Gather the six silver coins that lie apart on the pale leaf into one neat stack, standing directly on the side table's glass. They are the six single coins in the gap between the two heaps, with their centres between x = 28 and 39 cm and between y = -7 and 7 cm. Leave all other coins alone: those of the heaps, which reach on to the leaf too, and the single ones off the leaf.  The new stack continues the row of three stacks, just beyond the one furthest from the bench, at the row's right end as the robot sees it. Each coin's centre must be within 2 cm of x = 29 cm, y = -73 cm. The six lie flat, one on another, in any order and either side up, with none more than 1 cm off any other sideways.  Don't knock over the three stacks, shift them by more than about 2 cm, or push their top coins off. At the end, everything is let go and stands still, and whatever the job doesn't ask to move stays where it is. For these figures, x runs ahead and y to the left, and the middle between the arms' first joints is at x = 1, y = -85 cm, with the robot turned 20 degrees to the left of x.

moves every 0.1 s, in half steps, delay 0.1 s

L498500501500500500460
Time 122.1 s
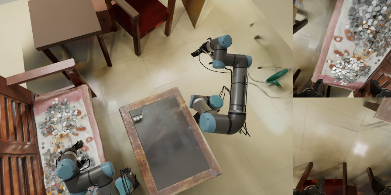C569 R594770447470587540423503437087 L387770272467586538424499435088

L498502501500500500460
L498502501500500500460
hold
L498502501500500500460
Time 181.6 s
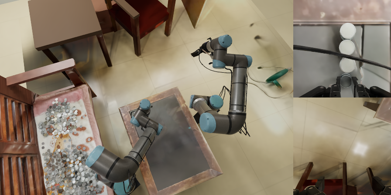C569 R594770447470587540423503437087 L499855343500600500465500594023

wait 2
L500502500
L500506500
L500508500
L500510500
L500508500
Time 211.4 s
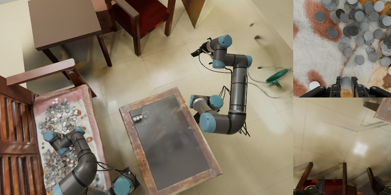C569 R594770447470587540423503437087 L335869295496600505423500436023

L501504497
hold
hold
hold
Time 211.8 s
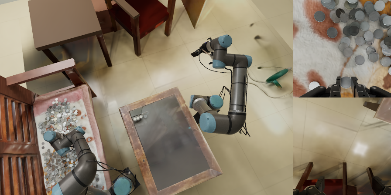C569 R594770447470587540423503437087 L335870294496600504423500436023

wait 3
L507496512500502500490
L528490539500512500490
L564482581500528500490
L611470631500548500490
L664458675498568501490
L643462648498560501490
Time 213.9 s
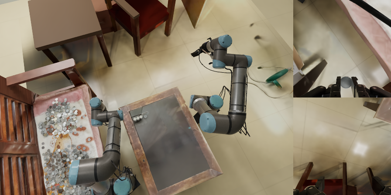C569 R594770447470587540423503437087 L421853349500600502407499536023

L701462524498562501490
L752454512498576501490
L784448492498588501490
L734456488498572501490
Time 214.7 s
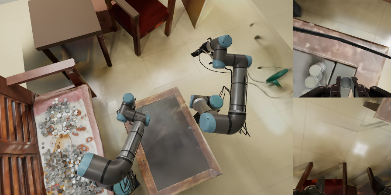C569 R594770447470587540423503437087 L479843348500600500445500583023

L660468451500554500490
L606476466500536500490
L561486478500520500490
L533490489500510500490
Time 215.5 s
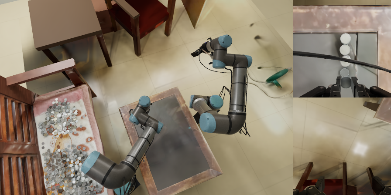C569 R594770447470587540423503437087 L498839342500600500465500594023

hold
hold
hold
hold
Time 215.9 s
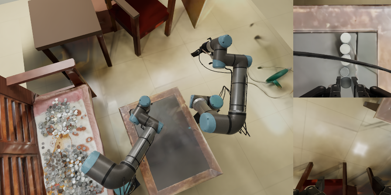C569 R594770447470587540423503437087 L499839342500600500465500594023

hold
L500532500
L500592500
L500622500
L499612498
L498580496
L498548496
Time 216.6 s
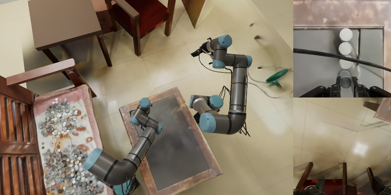C569 R594770447470587540423503437087 L499851343500600500465500594023

L499526498
L499514498
L499510498
L499506498
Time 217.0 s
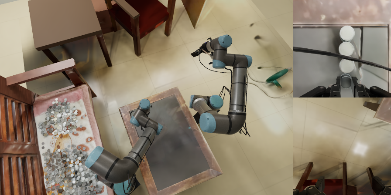C569 R594770447470587540423503437087 L499854342500600500465500594023

hold
hold
hold
hold
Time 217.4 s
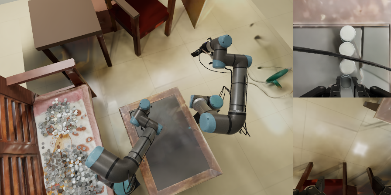C569 R594770447470587540423503437087 L499855342500600500465500594023

L500502500
L500506500
L500508500
L500510500
L500508500
L500506500
L501502502500500500514
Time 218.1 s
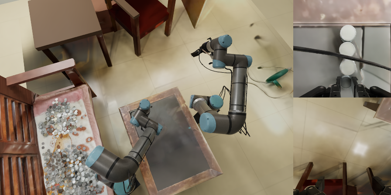C569 R594770447470587540423503437087 L499856342500600500465500594023

L501500502500500500510
L501500502500500500510
L501498502500500500510
L501486502500500500509
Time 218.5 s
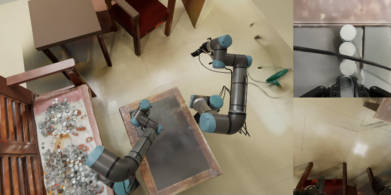C569 R594770447470587540423503437087 L499856342500600500465500594035

L501474502
L500448500
L500422500
L499414498
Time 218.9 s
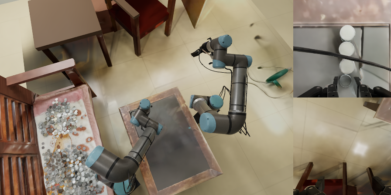C569 R594770447470587540423503437087 L499854342500600499465500594033

L499412498
L499424498
L499434498
L500454500
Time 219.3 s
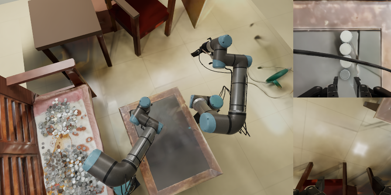C569 R594770447470587540423503437087 L499844342500600499465500594033

L500470500
L500482500
L500490500
L499494498
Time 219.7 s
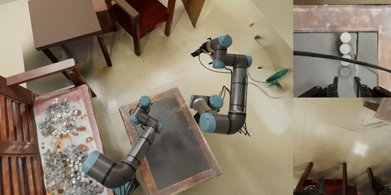C569 R594770447470587540423503437087 L499840342500600499465500594033

L499496498
hold
hold
hold
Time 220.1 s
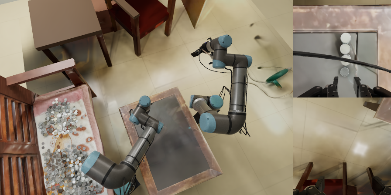C569 R594770447470587540423503437087 L499839342500600500465500594033

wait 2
L490504503
L464508513
L423514526500496500500
L371524540
L316534547500492500500
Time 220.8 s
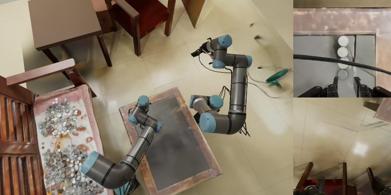C569 R594770447470587540423503437087 L493840344500600500465500594033

L260544547500488500500
L299536536500490500500
L262542526500488500500
L225548507500486500500
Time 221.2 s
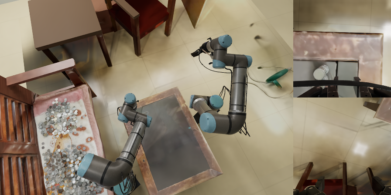C569 R594770447470587540423503437087 L468844349500600500461500592033

L274540501500490500500
L229548482500488500500
L298536479500490500500
L249544456500488500500
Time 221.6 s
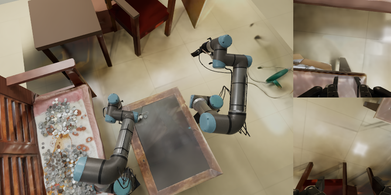C569 R594770447470587540423503437087 L438849349500600500456500590033

L208552425500486500500
L256544431500488500500
L222550397500486500500
L296538417500490500500
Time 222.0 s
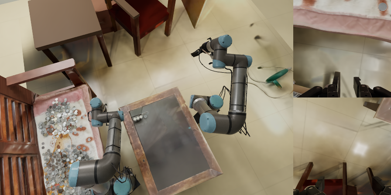C569 R594770447470587540423503437087 L407854342500600500452500588033

L265546384500488500500
L324536406500492500500
L291544369500488500500
L272548334500488500500
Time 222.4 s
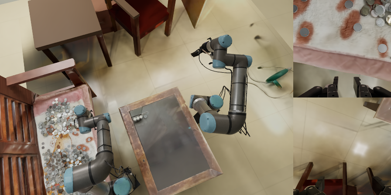C569 R594770447470587540423503437087 L382859330500600500448500585033

L315540359500490500500
L307544331500488500500
L315546316500488500500
L359536351499490498500
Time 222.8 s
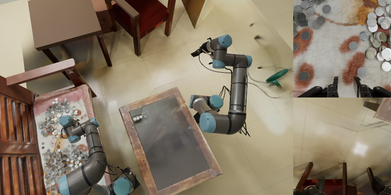C569 R594770447470587540423503437087 L358864311500600500444500583033

L365536341499490498500
L382534348499492498500
L396530358500492500500
L420526384
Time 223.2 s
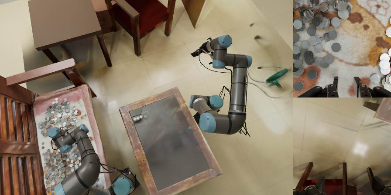C569 R594770447470587540423503437087 L342868292500600500440500580033

L446518420
L469512451
L484508475
L492506486
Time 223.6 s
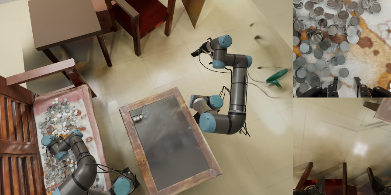C569 R594770447470587540423503437087 L335869283500600500439500579033

L496504493
L498504496
hold
hold
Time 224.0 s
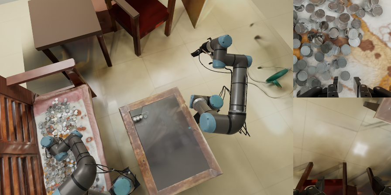C569 R594770447470587540423503437087 L335870282500600500439500579033

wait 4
L499508503501500502500
L499530503508500507500
L499550503513500511500
L501554502517500514500
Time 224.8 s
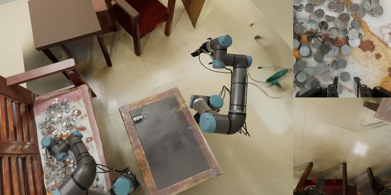C569 R594770447470587540423503437087 L335872283499600502439498579033

L502542499513500511500
L502528499508500507500
L502514499505500504500
L500506500
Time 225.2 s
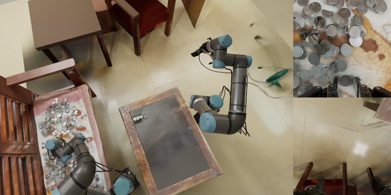C569 R594770447470587540423503437087 L335877283494600507439491579033

hold
hold
hold
L500502500
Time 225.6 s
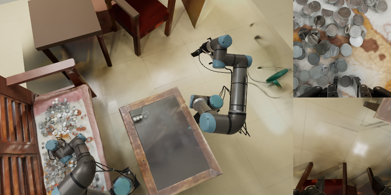C569 R594770447470587540423503437087 L335877283494600507439490579033

hold
hold
hold
hold
hold
L500502500
L500504500
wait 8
L502498499
L502494499
L502494499
L502494499
L502494499
L500494500
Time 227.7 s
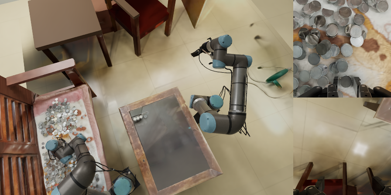C569 R594770447470587540423503437087 L335877282494600507439491579033

L498494501
L498496501
hold
hold
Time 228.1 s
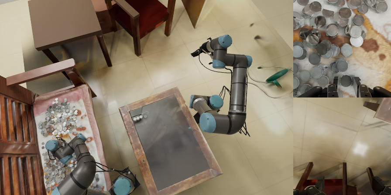C569 R594770447470587540423503437087 L335877282494600507439490579033

hold
L500504500
L500506500496500497500
L500508500
L502508499
L502508499
L502506499
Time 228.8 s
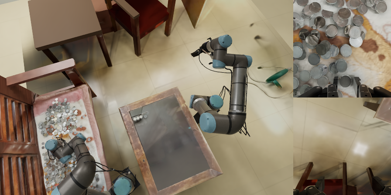C569 R594770447470587540423503437087 L335877283494600506439492579033

L502506499
L502504499
L502504499
hold
hold
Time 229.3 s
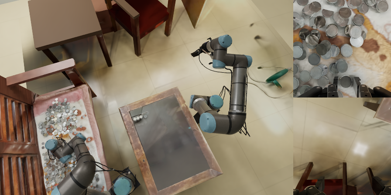C569 R594770447470587540423503437087 L335877282495600506439492579033

hold
hold
L500502500
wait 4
L500500500
hold
hold
hold
L502500499499500498468
L502500499500502500468
L502500499500502500468
hold
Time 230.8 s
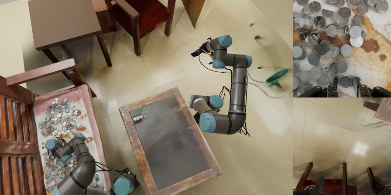C569 R594770447470587540423503437087 L335877283495600506439492579028

L502494499499500498477
L502494499499500498477
L500494500500500500477
L498494501
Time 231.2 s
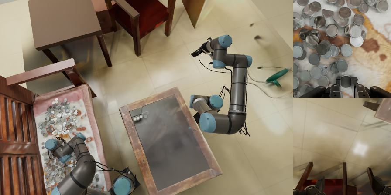C569 R594770447470587540423503437087 L335877282495600505439493579023

L498482501
L498470501
L498456501
L500448500
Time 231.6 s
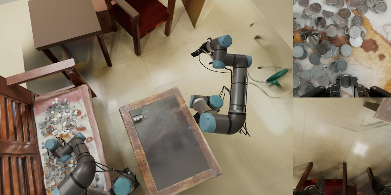C569 R594770447470587540423503437087 L335875282495600505439493579023

L500458500
L500470500
L500482500
L500490500
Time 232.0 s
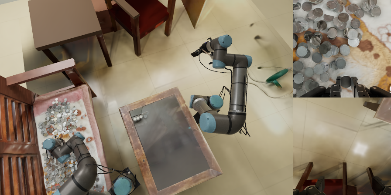C569 R594770447470587540423503437087 L335871282495600506439493579023

L500496500
hold
hold
hold
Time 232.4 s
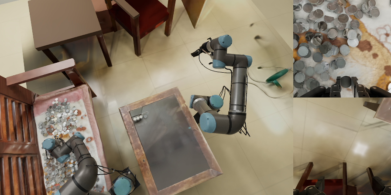C569 R594770447470587540423503437087 L335869283495600506439492579023

hold
L505502509
L521496534499502498490
L548490572499504498490
L581480617498508496490
L621470662500510496490
L664458700500512496490
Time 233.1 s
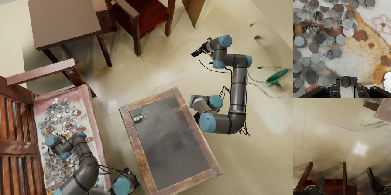C569 R594770447470587540423503437087 L341868292496600505441493580023

L640466663501510497490
L678460679498512496490
L717454688498512496490
L683460649498510496490
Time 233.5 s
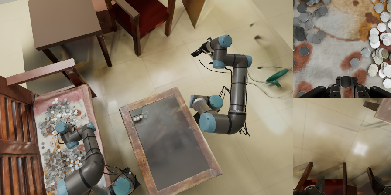C569 R594770447470587540423503437087 L358864312497600506444494583023

L728454661498512496490
L673464616499510498490
L727456626496512497490
L676466591497510499490
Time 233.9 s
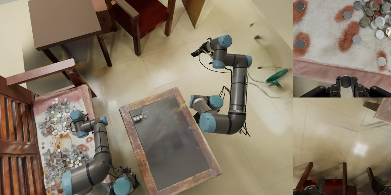C569 R594770447470587540423503437087 L382859331499600505448495585023

L734456601496512497490
L787448598496514497490
L741456577497512499490
L784450568497512499490
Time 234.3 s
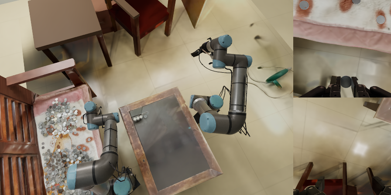C569 R594770447470587540423503437087 L409855343500600504452497588023

L711464541497510499490
L748458530497510499490
L778452514496512500490
L728460507497510499490
